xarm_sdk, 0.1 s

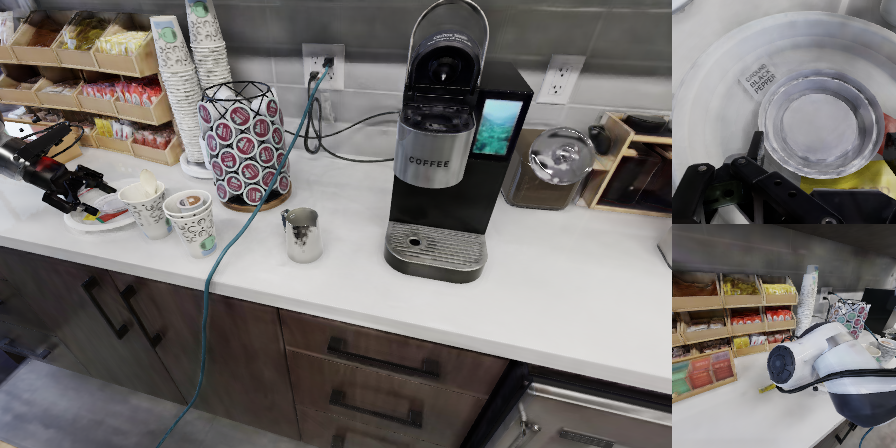R 571 192 16, 27 -72 -64, -94 -34 0, 88. Camera 78 -567 478, 76 24 -61, 29 -96 0
arm.set_servo_cartesian([570.6, 191.7, 15.9, -179.8, -50.2, -70.1])
arm.set_gripper_position(850)

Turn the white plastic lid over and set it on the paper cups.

arm.set_servo_cartesian([570.4, 193.1, 14.8, -179.9, -50.1, -70.0])
arm.set_gripper_position(809)
